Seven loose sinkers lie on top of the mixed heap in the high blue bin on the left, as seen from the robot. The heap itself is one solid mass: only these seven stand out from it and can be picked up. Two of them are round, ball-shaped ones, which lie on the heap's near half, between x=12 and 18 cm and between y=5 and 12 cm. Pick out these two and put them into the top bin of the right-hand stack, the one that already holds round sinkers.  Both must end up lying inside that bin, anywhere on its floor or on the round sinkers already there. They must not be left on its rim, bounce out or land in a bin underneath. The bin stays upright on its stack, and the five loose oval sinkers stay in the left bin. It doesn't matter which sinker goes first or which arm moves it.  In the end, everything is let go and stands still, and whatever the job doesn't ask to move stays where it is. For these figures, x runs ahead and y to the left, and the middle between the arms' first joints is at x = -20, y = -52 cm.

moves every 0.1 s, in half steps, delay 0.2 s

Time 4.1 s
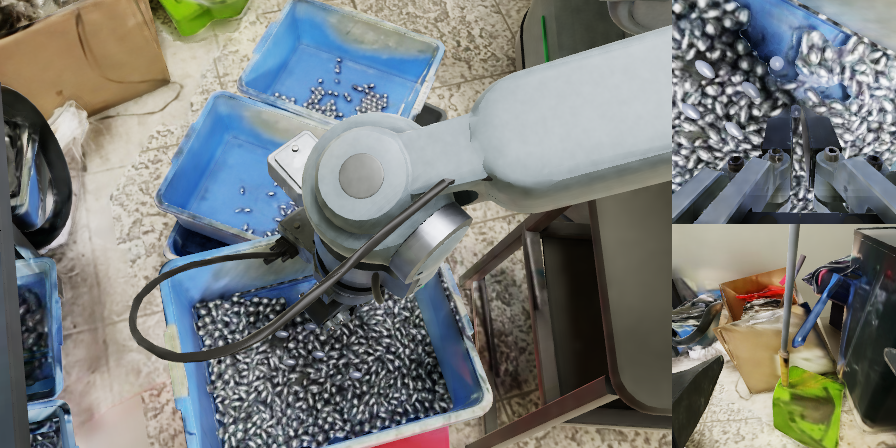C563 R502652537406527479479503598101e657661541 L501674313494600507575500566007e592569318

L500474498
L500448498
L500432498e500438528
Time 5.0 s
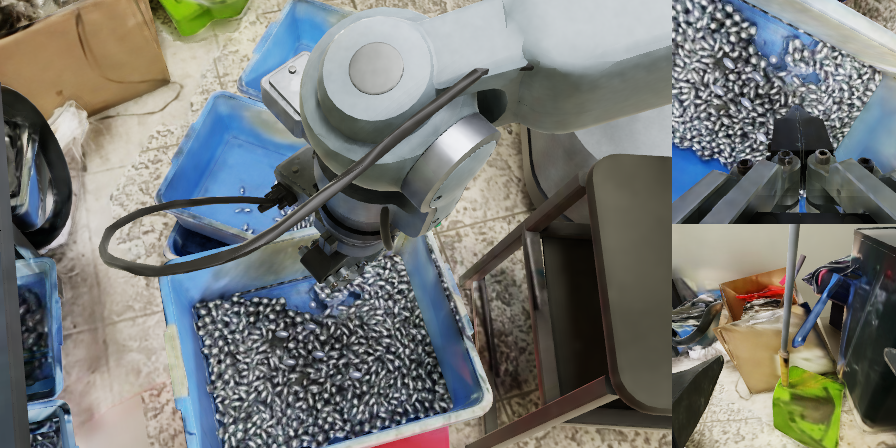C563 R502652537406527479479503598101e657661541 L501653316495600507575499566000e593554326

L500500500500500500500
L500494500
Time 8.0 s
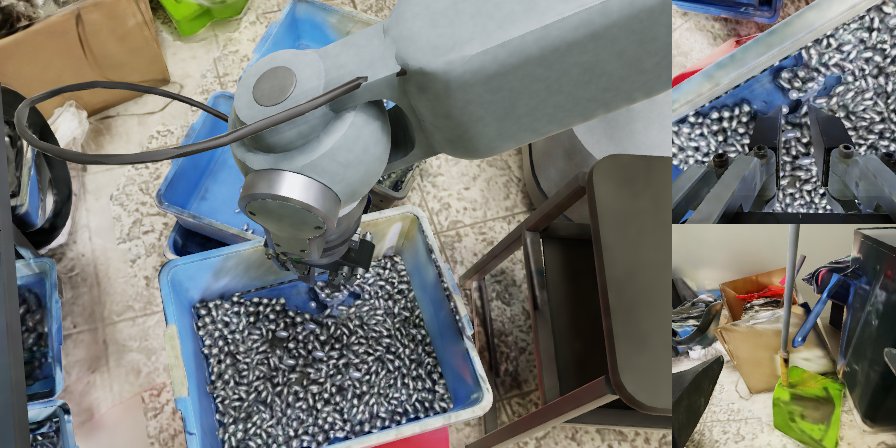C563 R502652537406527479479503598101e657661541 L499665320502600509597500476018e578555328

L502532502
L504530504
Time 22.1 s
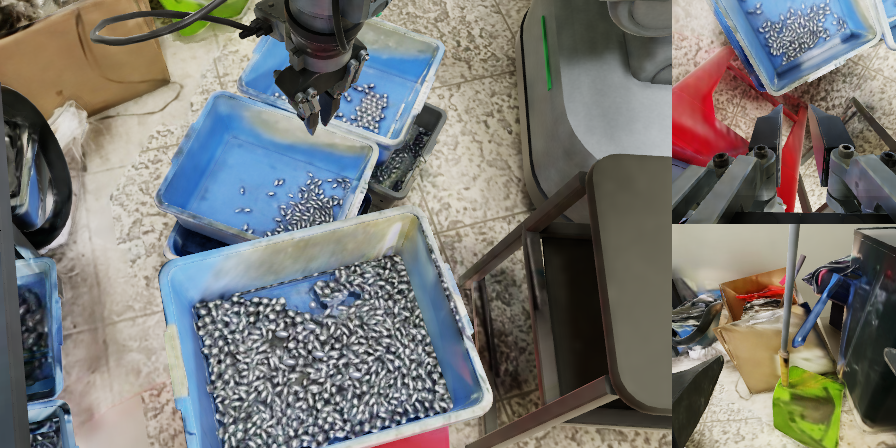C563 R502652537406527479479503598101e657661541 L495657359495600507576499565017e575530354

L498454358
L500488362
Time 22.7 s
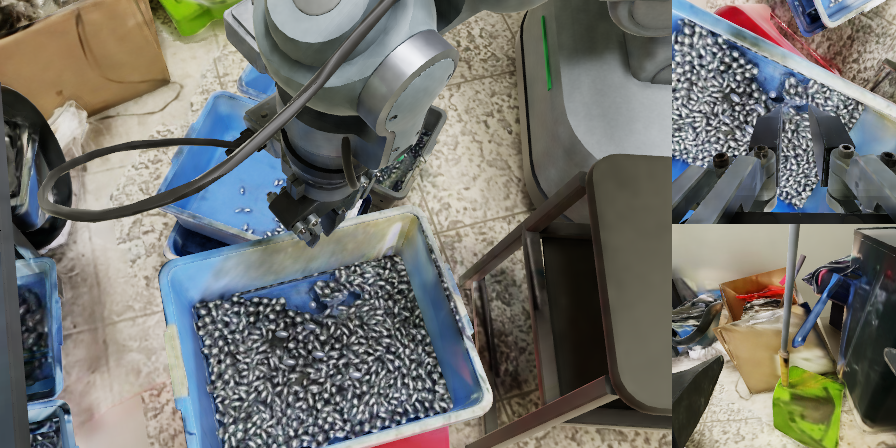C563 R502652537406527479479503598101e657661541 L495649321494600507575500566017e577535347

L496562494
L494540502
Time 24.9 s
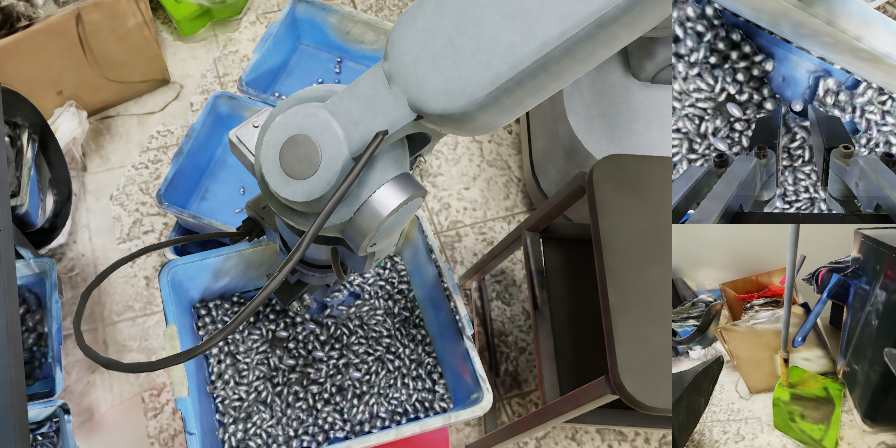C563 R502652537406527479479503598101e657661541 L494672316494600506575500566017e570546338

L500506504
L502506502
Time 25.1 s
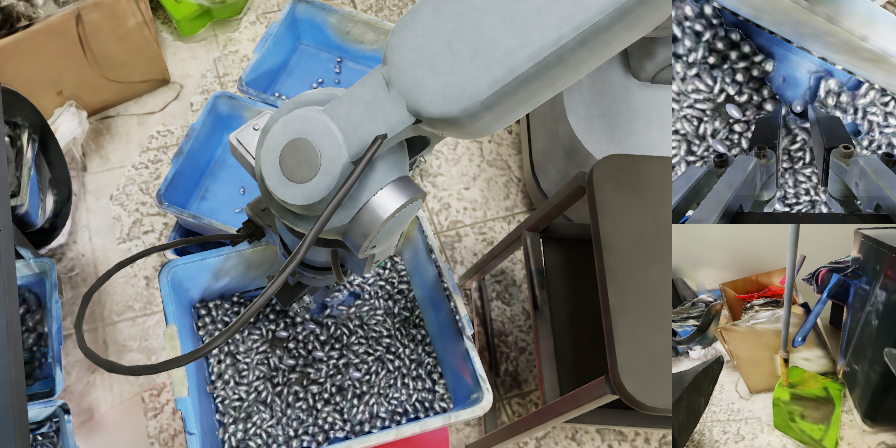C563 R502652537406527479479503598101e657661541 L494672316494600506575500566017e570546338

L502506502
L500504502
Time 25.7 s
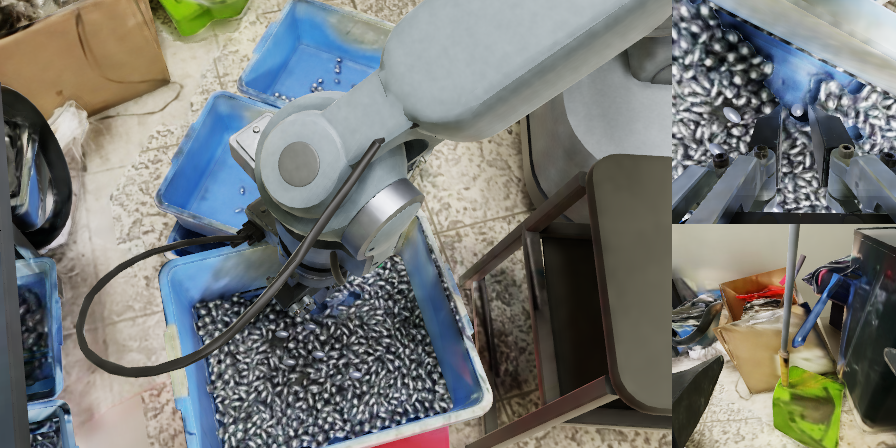C563 R502652537406527479479503598101e657661541 L494674316494600506575500566017e569547337

L500504502
L502506502
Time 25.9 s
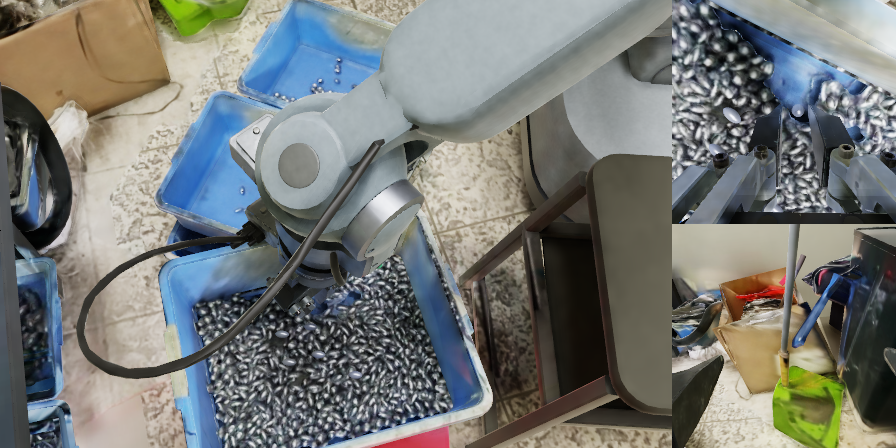C563 R502652537406527479479503598101e657661541 L494674316494600506575500566017e569547337

L500500500
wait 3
L500500500500500500483
L500500500500500500483
L500500500500500500490
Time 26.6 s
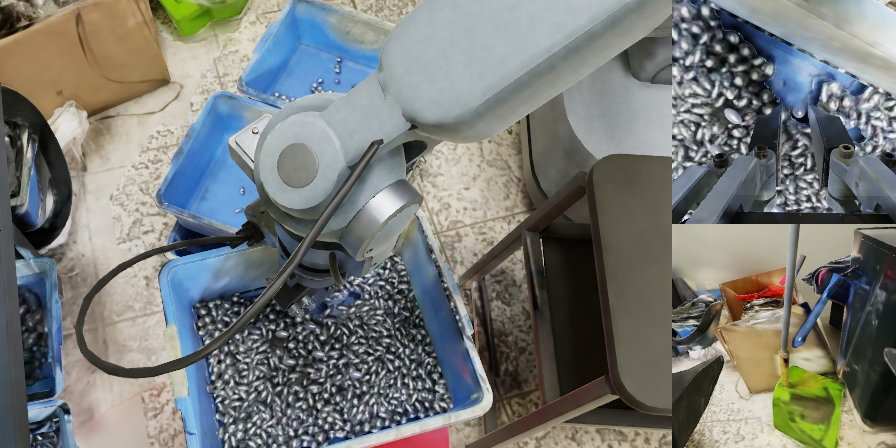C563 R502652537406527479479503598101e657661541 L494674316494600506575500566014e569547337

L500500500500500500494
L500500500500500500494
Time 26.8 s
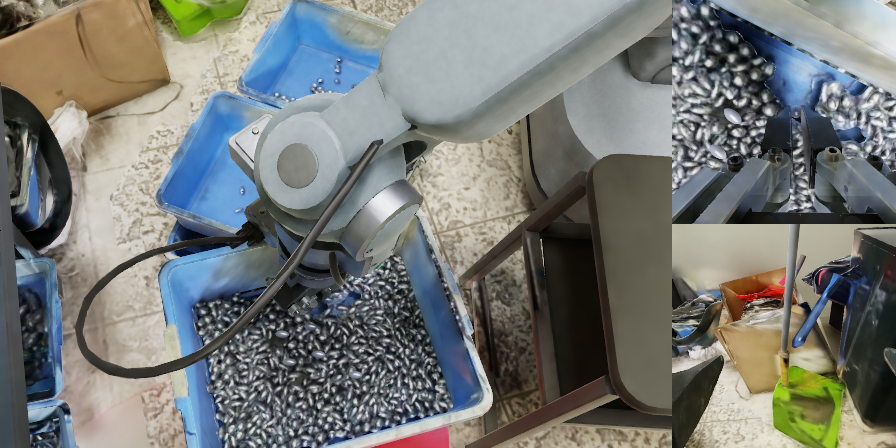C563 R502652537406527479479503598101e657661541 L494674316494600506575500566007e569547337

L500500500500500500494
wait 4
L500488498
L502474498
L500448496
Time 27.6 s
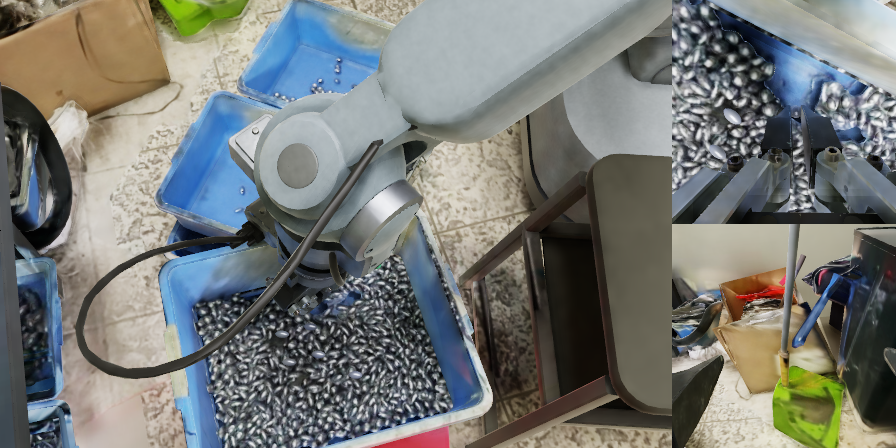C563 R502652537406527479479503598101e657661541 L494674316494600506575500566007e569547338

L500432494
L498420498
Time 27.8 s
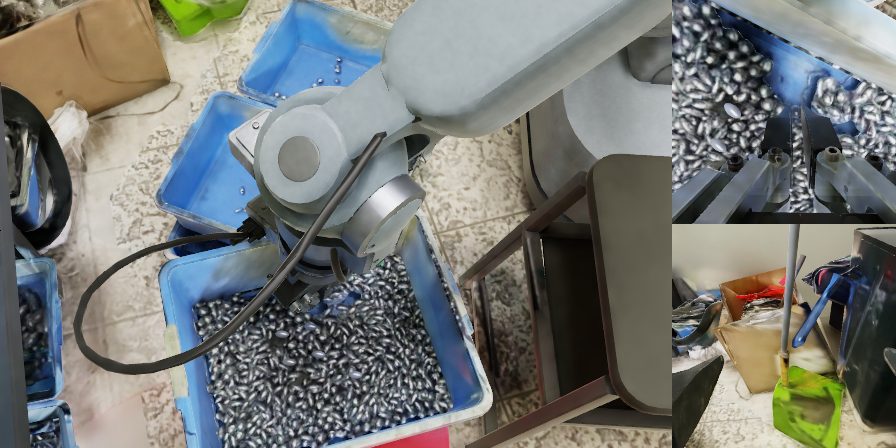C563 R502652537406527479479503598101e657661541 L494671317495600507575500566007e570545338

L498416502
L498434504
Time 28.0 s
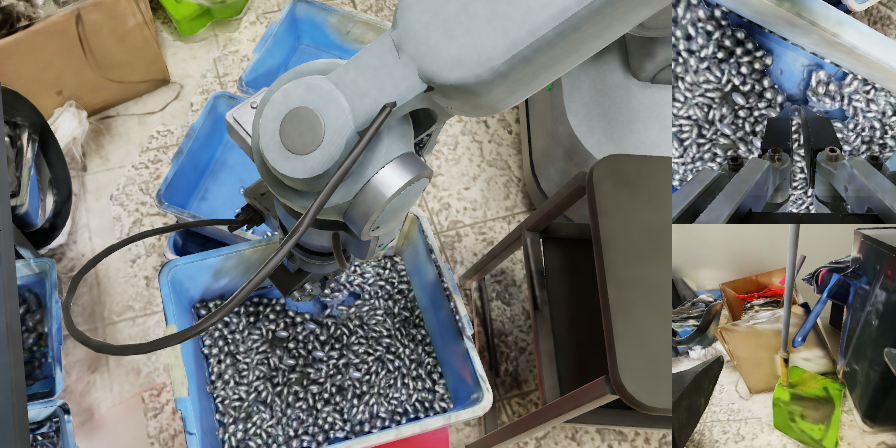C563 R502652537406527479479503598101e657661541 L495664316495600507575499566007e572542340

L498454502
L500478500
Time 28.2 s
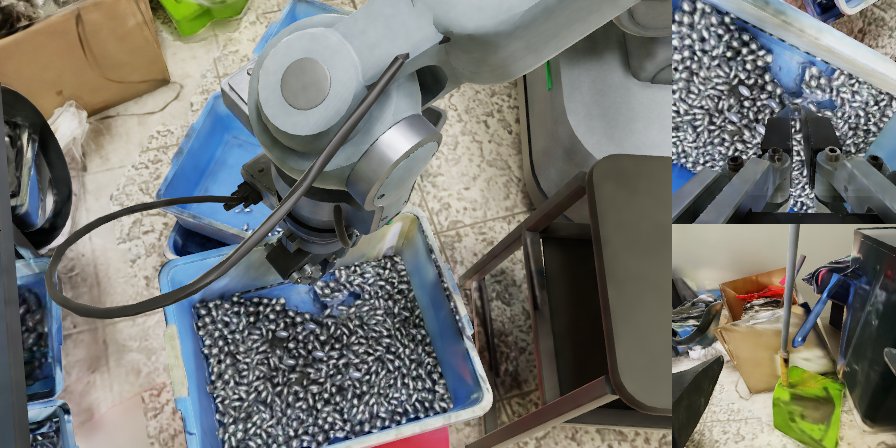C563 R502652537406527479479503598101e657661541 L494656317494600507575500566007e574539342

L498490498
hold
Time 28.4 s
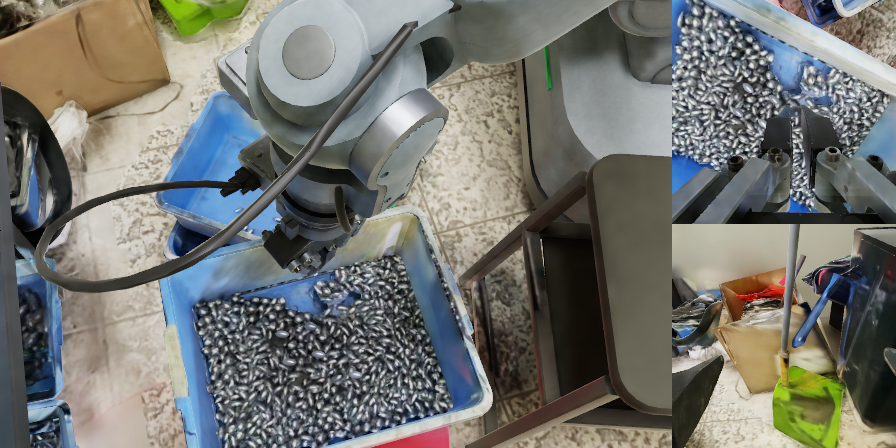C563 R502652537406527479479503598101e657661541 L494652317494600506575500566007e575538344

hold
hold
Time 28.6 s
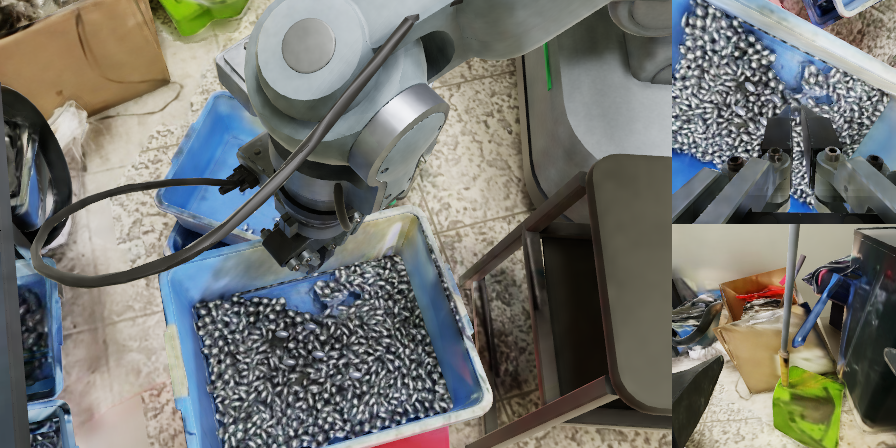C563 R502652537406527479479503598101e657661541 L494652317494600506575500566007e576538344

L500494516
L499488534
L497482568
L499482590
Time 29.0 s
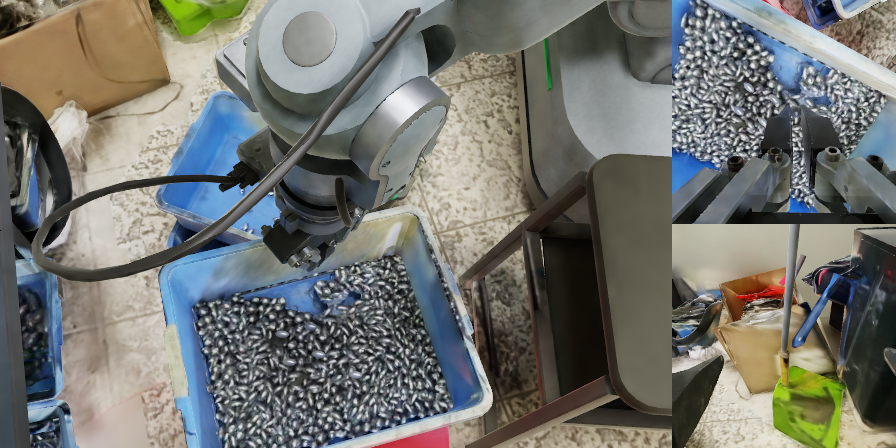C563 R502652537406527479479503598101e657661541 L494651319494600506575500566007e576537345

L500492618
L502506632
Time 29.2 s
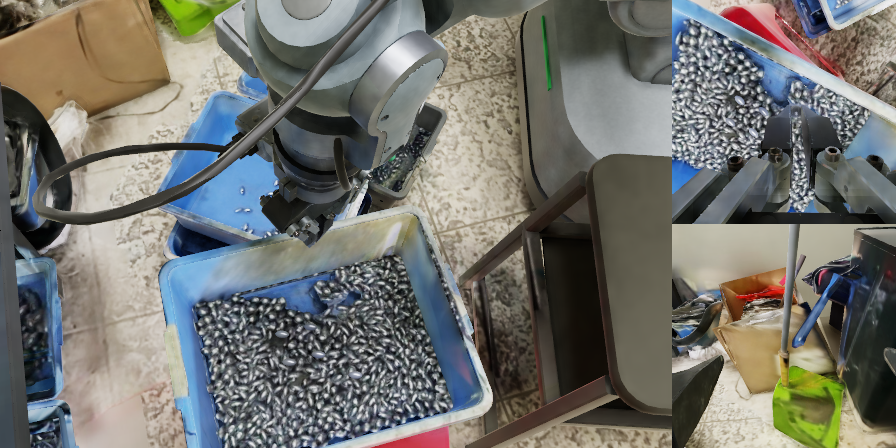C563 R502652537406527479479503598101e657661541 L494649326494600506574501567007e577534347

L508530640
L510550636
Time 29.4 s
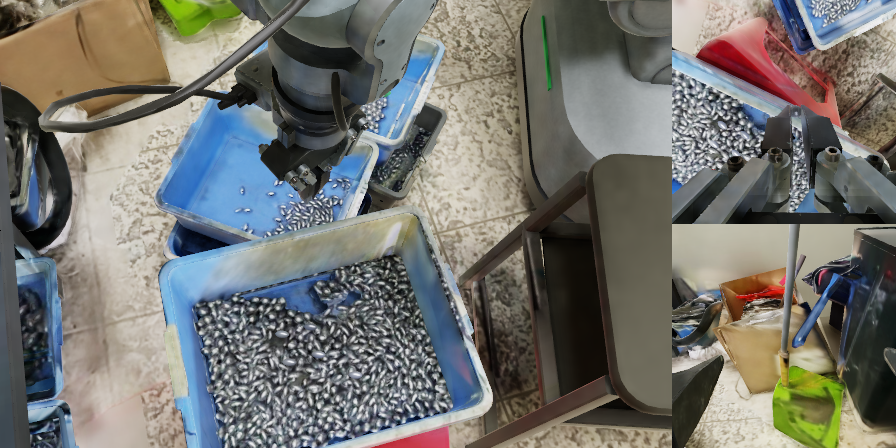C563 R502652537406527479479503598101e657661541 L493648337493600506574501567007e578532351

L516574628
L516586620e443496541
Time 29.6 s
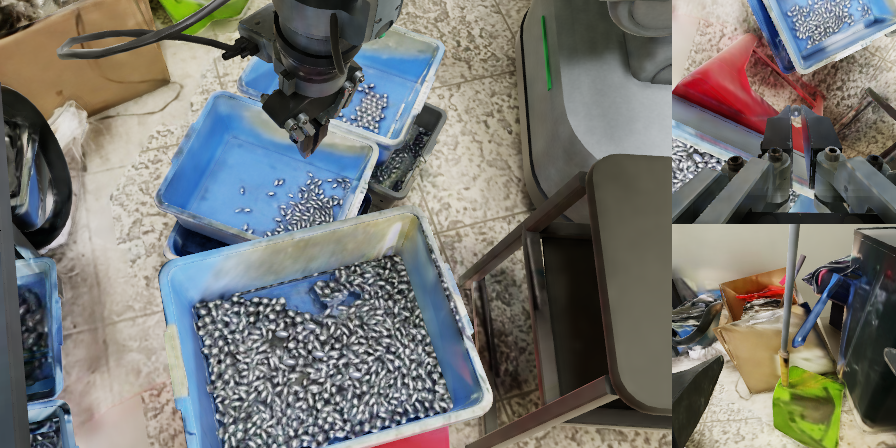C563 R502652537406527479479503598101e657661541 L493651351493600506574502567007e577530353

L520592614e429498553
L520594608
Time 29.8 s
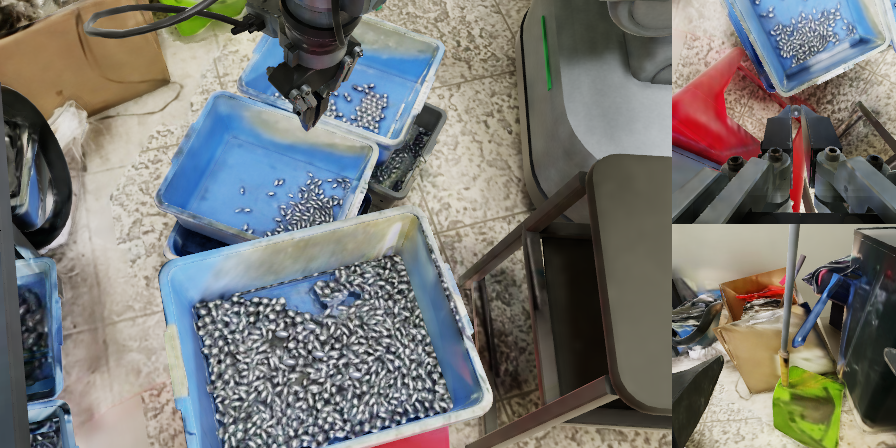C563 R502652537406527479479503598101e657661541 L493658363492600506574501567007e574530356

L520594610
L518592612e413522557
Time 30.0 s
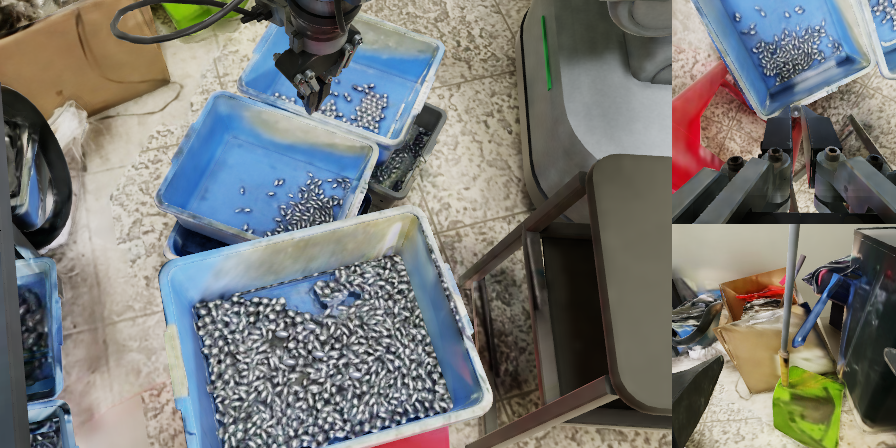C563 R502652537406527479479503598101e657661541 L493667374492600506574502567007e567530361

L518592612e409526569
L518594608
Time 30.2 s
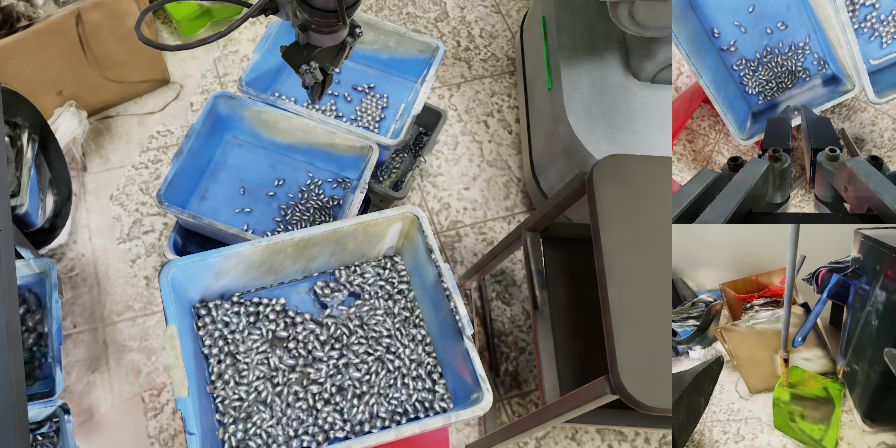C563 R502652537406527479479503598101e657661541 L494676385493600506574501567007e559532364

L518594610
L516592610
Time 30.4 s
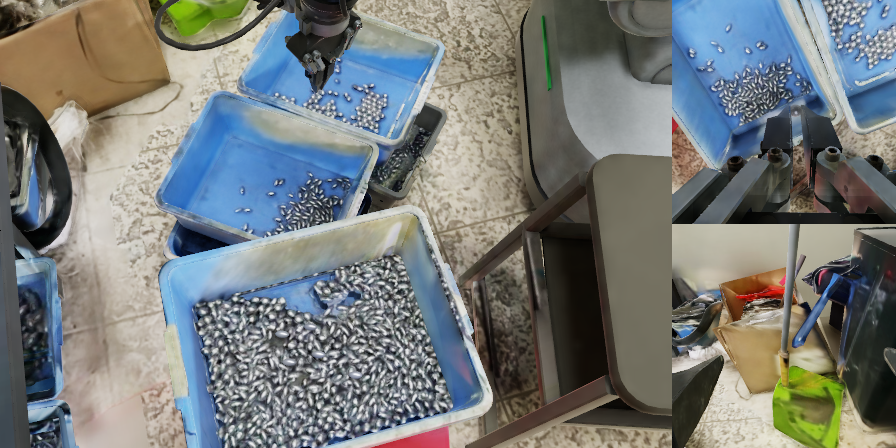C563 R502652537406527479479503598101e657661541 L495685396493600506574501567007e550535371

L514592600
L511592590e424586519
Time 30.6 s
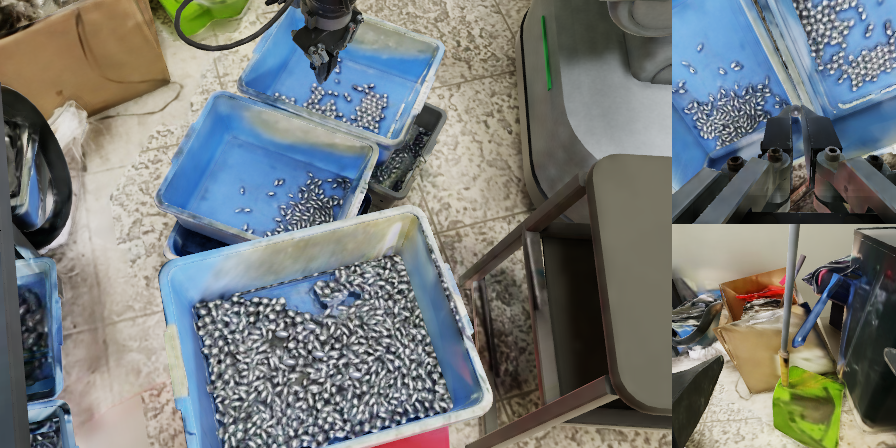C563 R502652537406527479479503598101e657661541 L496694407493600506574501567007e541541377

L509590576e432594501
L507586568
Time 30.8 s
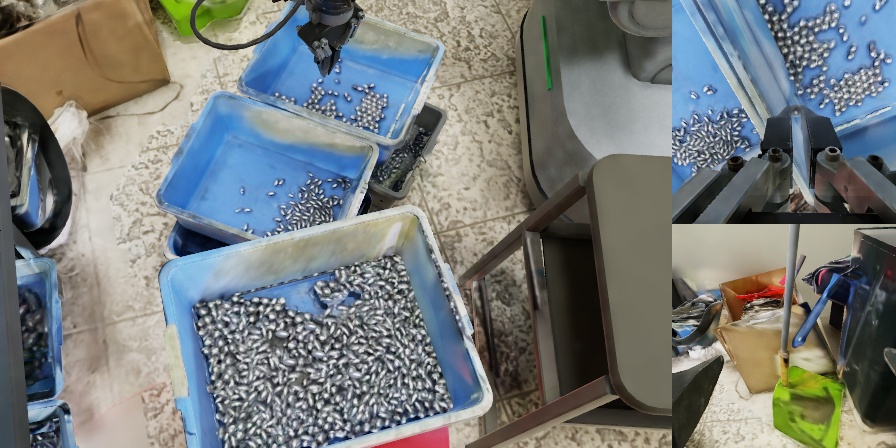C563 R502652537406527479479503598101e657661541 L497703417493600506575501566007e533548382

L505580554
L503576542e458586499
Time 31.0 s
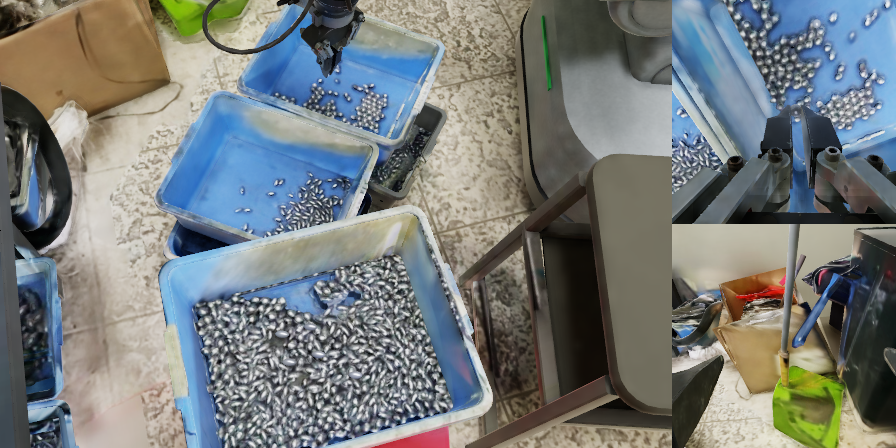C563 R502652537406527479479503598101e657661541 L498712424494600506575501566007e526557383

L502566530e468584480
L504558528
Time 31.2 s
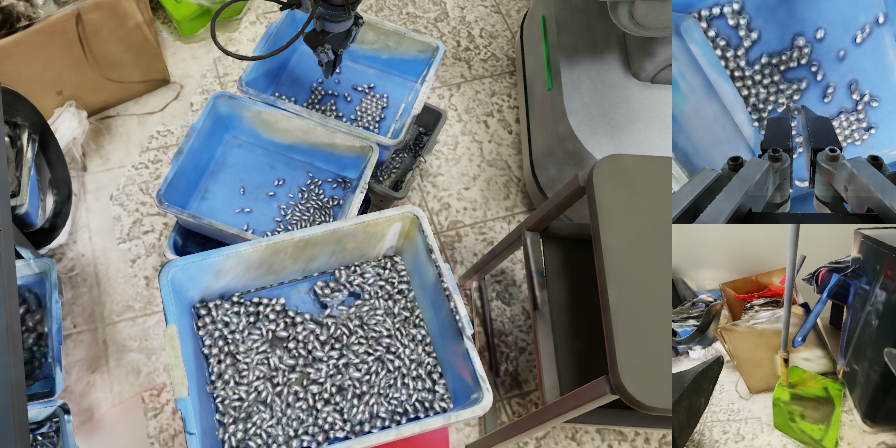C563 R502652537406527479479503598101e657661541 L498720429494600506575501566007e522565385

L502546522
L500540516e486552490
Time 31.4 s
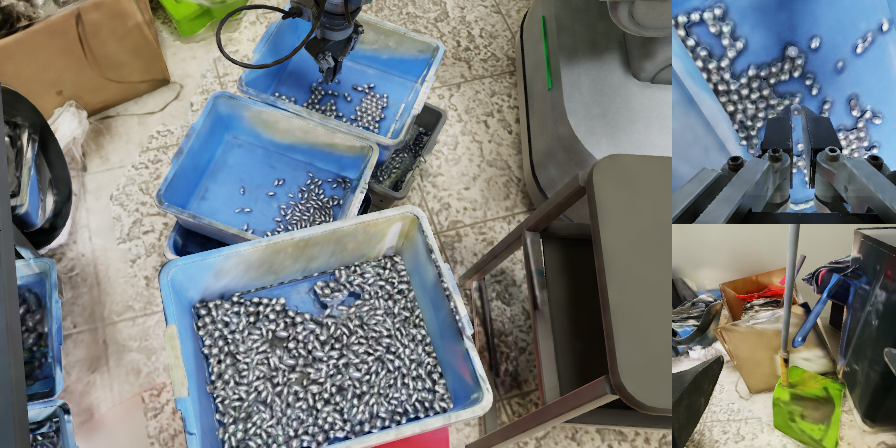C563 R502652537406527479479503598101e657661541 L499726431494600506575500566007e518572384

L498528510e492544476
L500518508
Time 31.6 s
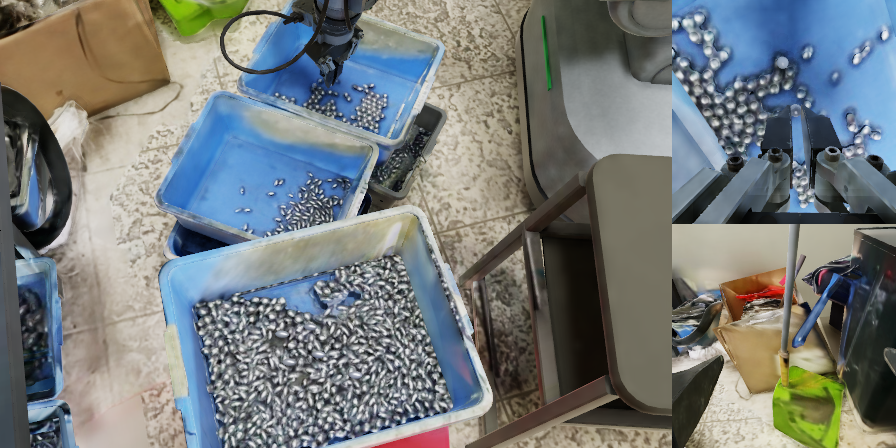C563 R502652537406527479479503598101e657661541 L499731433494600506575500566007e517577384

L500508506502500500514
L498502502500500500511
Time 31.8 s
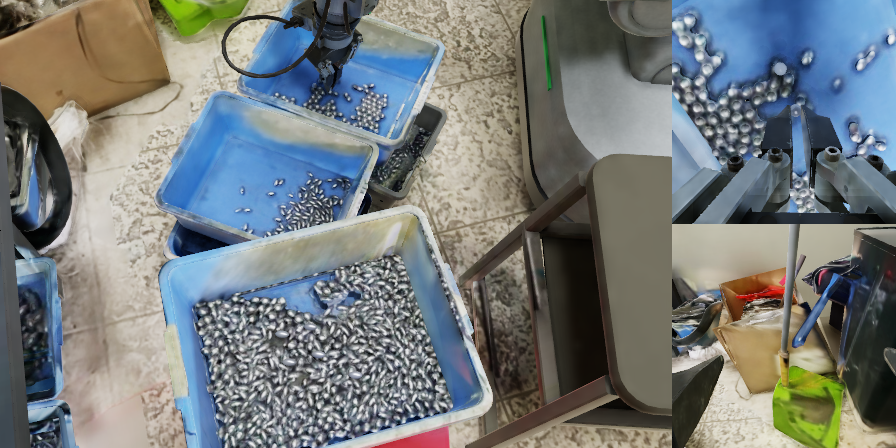C563 R502652537406527479479503598101e657661541 L499733434494600506575500566007e516581382

L500500502500500500509
hold
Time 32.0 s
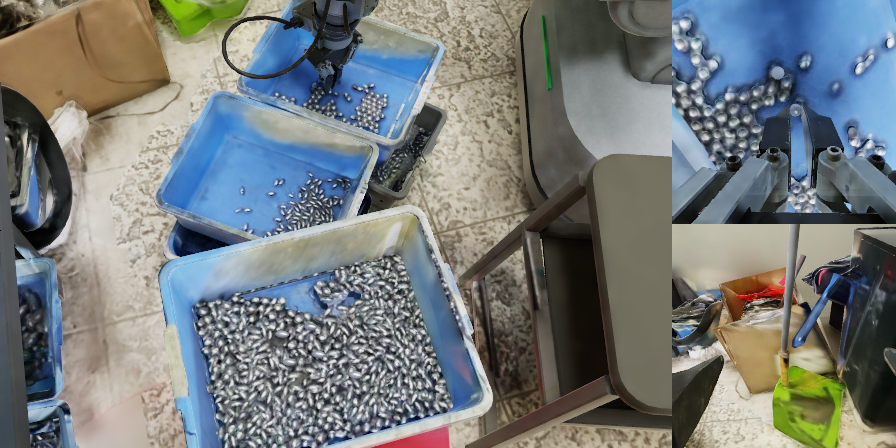C563 R502652537406527479479503598101e657661541 L499734434494600506575500566012e516582382

hold
hold
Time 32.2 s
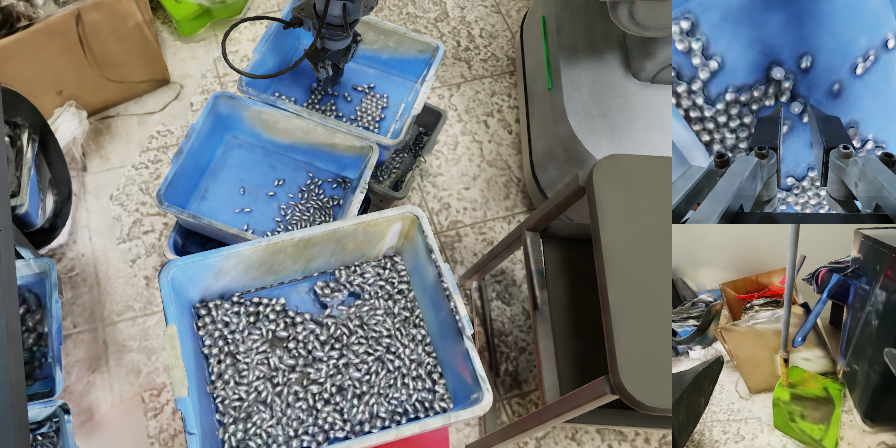C563 R502652537406527479479503598101e657661541 L498734435494600506575500566017e516582382

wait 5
L502488498
L502474498
L500448498500500500528
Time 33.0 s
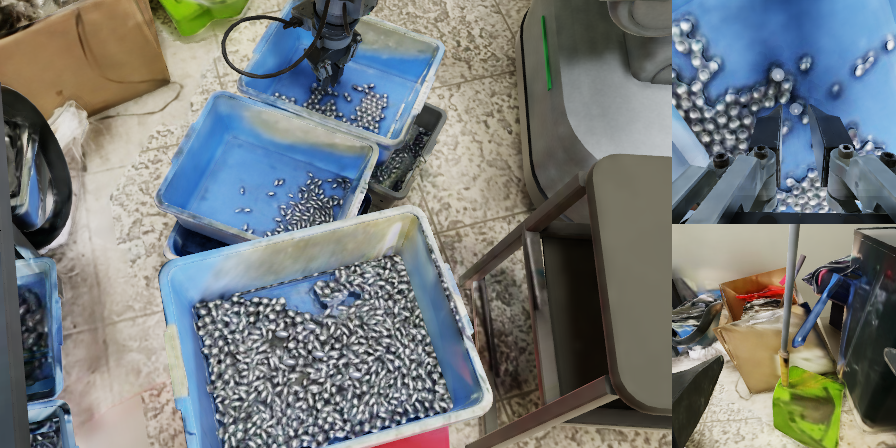C563 R502652537406527479479503598101e657661541 L499734435494600506575500566017e516582382

L500432498500498500528e522452468
L500414498502500500540e531438466
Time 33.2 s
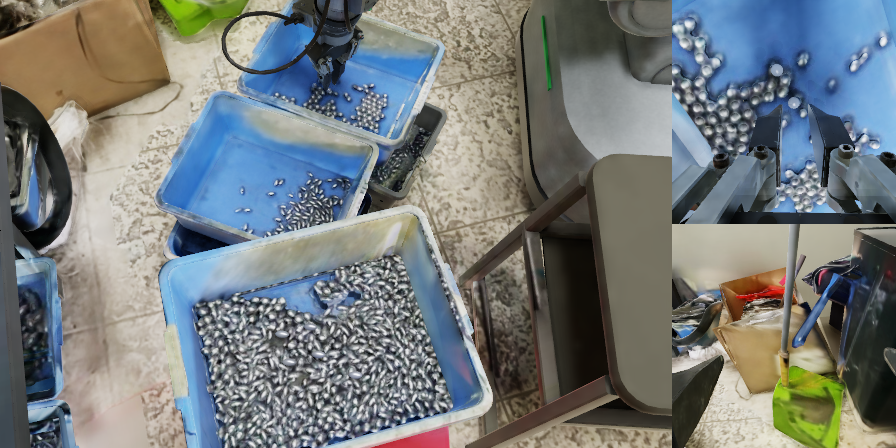C563 R502652537406527479479503598101e657661541 L499730434494600506575500566021e517579381

L504404498502500500540
L502412496500500502540
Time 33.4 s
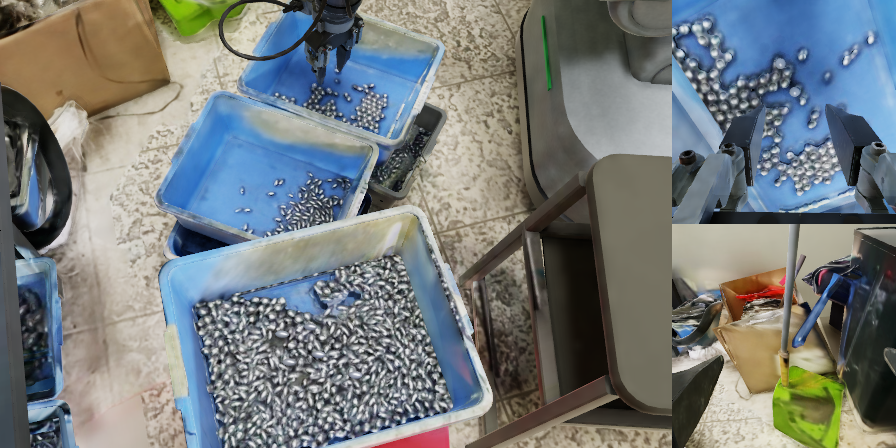C563 R502652537406527479479503598101e657661541 L499723434495600506575500566045e519574378

L502426498500500502535
L504450498500500500522
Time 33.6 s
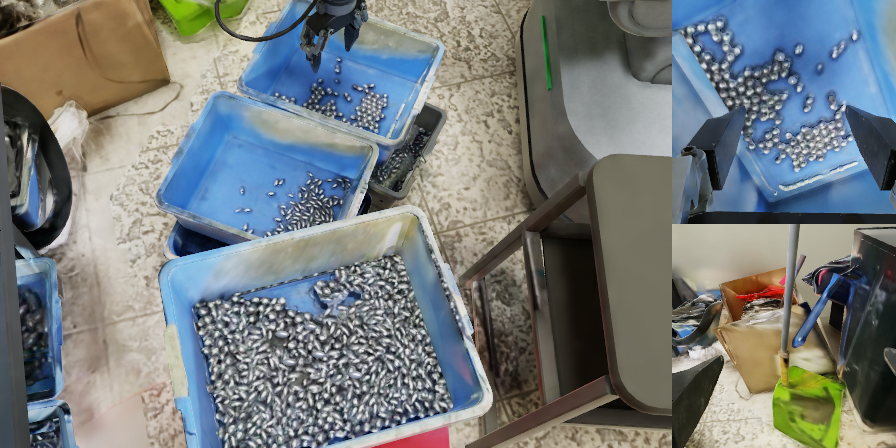C563 R502652537406527479479503598101e657661541 L499714434494600507575500566073e523567376

L500464500500500500510e520456516
L502484498e512470520
